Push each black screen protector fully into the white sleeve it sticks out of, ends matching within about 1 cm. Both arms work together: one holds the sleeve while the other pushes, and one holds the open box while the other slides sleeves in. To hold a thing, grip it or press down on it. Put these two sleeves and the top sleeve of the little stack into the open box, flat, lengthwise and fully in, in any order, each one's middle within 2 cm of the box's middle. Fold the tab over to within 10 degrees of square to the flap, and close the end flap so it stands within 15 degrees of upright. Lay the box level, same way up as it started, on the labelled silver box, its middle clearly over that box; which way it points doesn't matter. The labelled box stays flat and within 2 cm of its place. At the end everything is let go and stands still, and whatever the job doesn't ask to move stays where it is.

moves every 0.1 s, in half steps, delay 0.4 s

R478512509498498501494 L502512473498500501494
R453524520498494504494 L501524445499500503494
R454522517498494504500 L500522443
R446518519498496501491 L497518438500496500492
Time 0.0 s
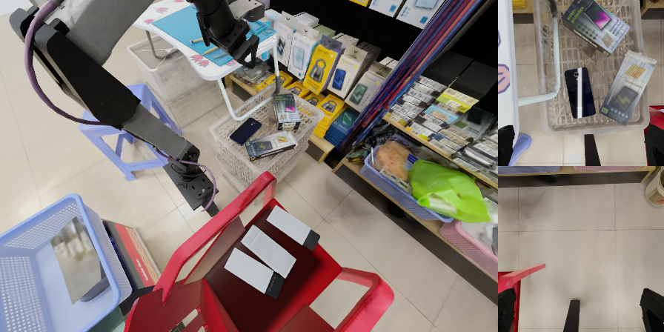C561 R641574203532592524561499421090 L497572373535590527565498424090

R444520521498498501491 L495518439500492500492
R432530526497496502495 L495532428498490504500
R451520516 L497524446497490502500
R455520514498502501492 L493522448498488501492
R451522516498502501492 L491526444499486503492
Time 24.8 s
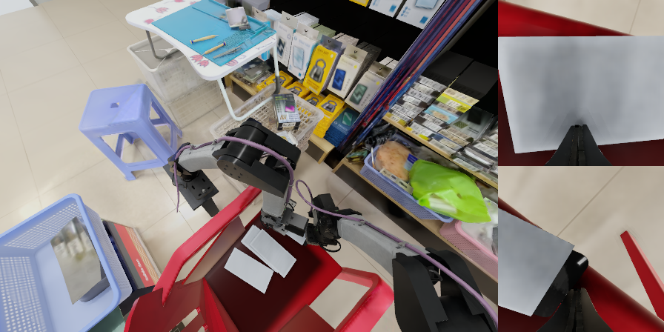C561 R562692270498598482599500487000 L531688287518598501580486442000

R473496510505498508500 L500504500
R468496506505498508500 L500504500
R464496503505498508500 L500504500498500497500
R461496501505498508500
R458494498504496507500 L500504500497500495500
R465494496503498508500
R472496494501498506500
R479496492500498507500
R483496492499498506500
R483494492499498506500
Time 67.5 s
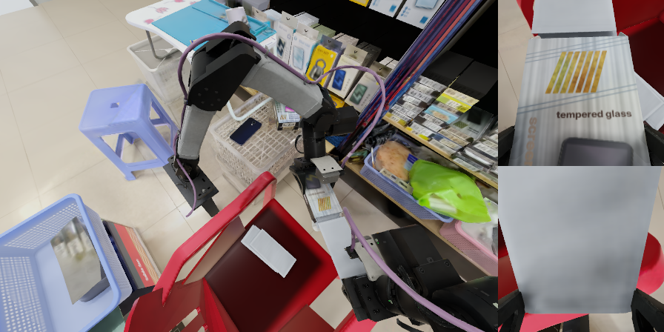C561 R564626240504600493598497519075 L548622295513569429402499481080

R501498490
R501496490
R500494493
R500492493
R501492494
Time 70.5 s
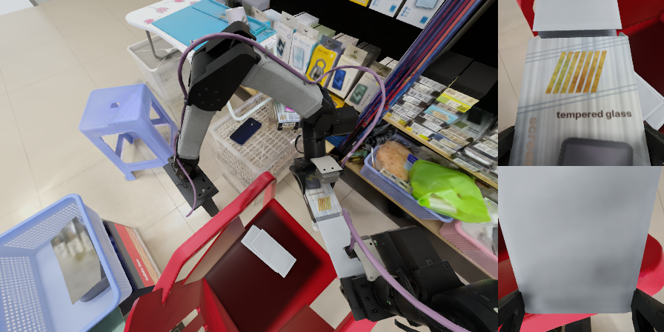C561 R563625240504600495598497519075 L548622295513569429402499481080

hold
R498502508
R496502519
R493500535
R490498544
R486498561
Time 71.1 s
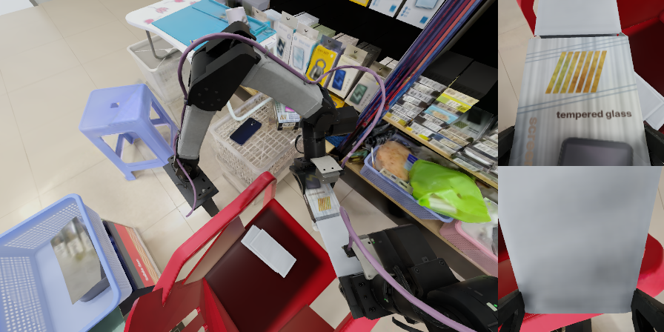C561 R563626240504600494598497518075 L548622295513569429402499481080

R485498573
R491500553
R491500553
R491498553
R492498547
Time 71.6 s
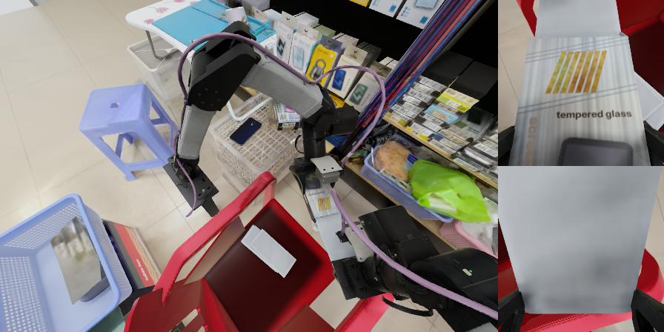C561 R561626249504600494598497518075 L548622295513569429402499481080

R492502547
R494502536
R493500545
R496502531
R498502520
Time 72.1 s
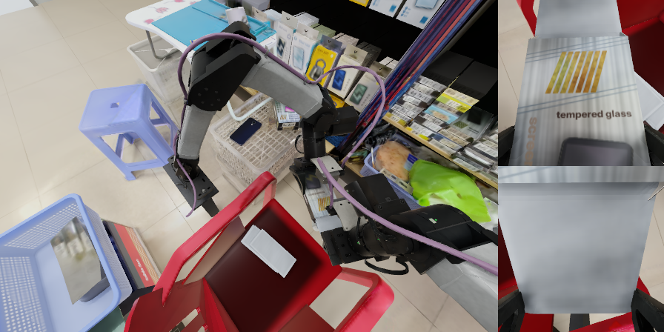C561 R558626262504600495598497518075 L548622295513569429402499481080

R501502516
R500502519
R501504516
R501504513
R502502515
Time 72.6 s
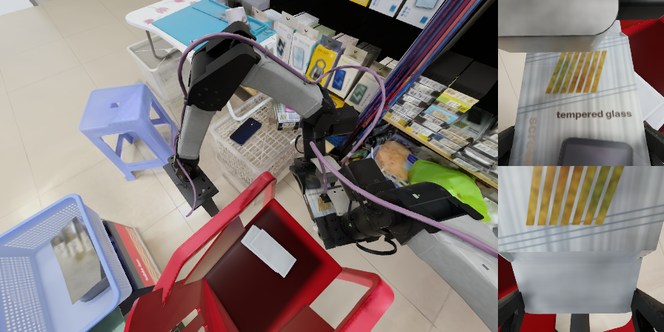C561 R556626270504600495598497518075 L548622295513569429402499481080

R501502516
R501504513
R504504507
R504504500
R504504500
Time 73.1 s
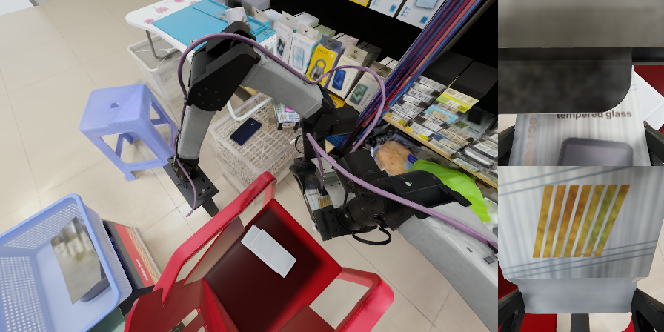C561 R555626274504600495598497518075 L548622295513569429402499481080

R504504500
R506504501
R504504502
R503504501
hold
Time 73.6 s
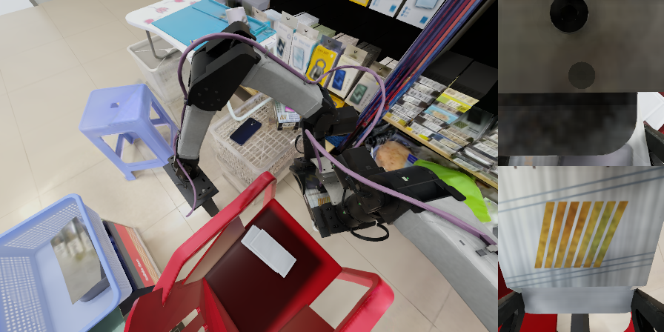C561 R555626275504600494598497518075 L548622295513569429402499481080

hold
hold
R500502500498500501515
R499500498498500501515
R499500498498500501510
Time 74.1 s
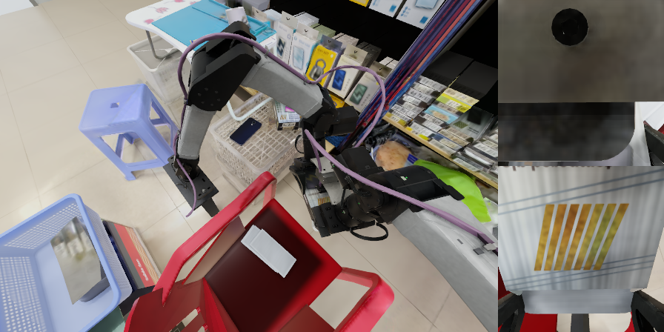C561 R555626276504600494598497518075 L548622295513569429402499481080

hold
hold
hold
R506496472
R512494443
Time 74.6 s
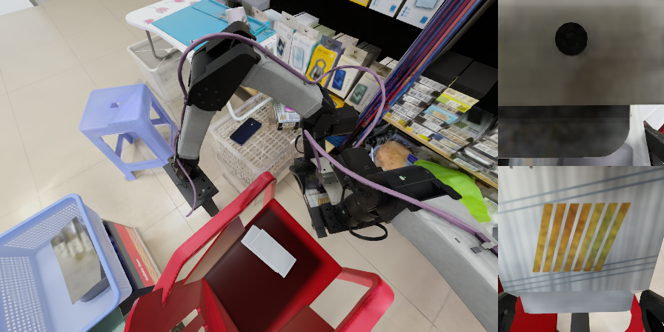C561 R555626275505600493598497518088 L548622295513569429402499481080

R501506422501488502500
R484500430509478504500
R476492465518478506500
R458510479518470506500
R447528483515464505500
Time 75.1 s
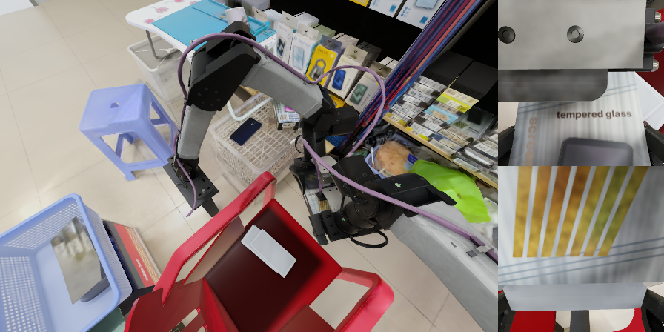C561 R556630268506599487598497519088 L548622295513569429402499481080

R454526484512466504500
R454532484512466504500
R455540485513466506500
R457548477509464504500
R458562474507466503500
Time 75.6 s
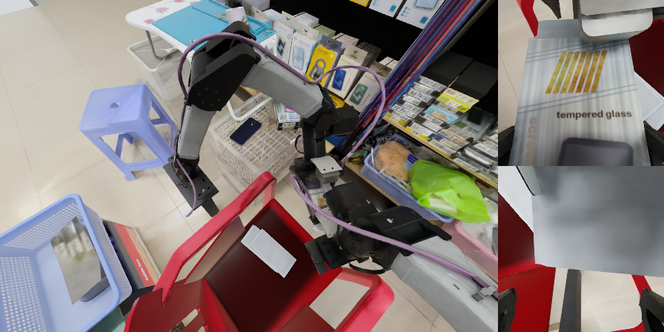C561 R552635258507599489594497534088 L548622295513569429402499481080

R462572477507468503500
R467582485507472503500
R477564493507480503500
R476568496507482503500
R476570496507482503500
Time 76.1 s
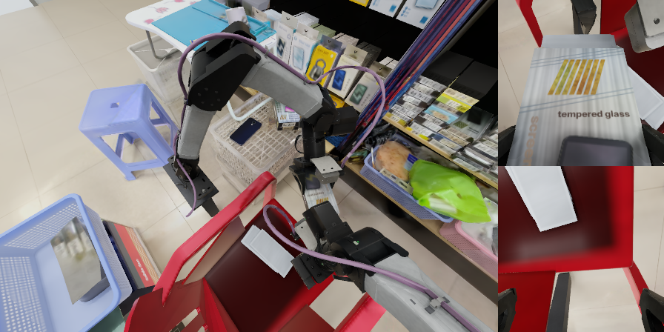C561 R545644254508600494585497552088 L547622295513569429402499481080

R475586490507482503500
R481570488504486502500
R482568490504486502500
R479568497507484503500
R479576492507484503500
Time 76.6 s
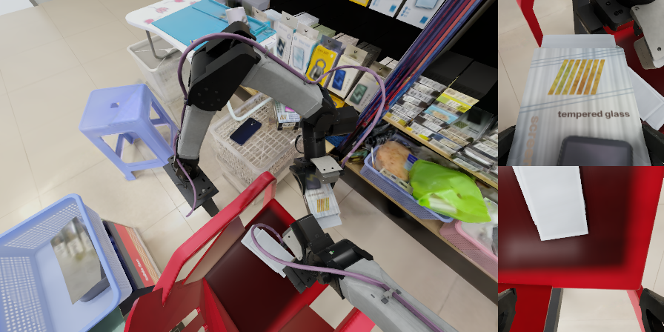C561 R541658252508600496578496563088 L548622295513569429402499481080

R484564486504486502500
R491554489504490502500
R492544498504492502500
R492542498504494502500
R494540494501494502500
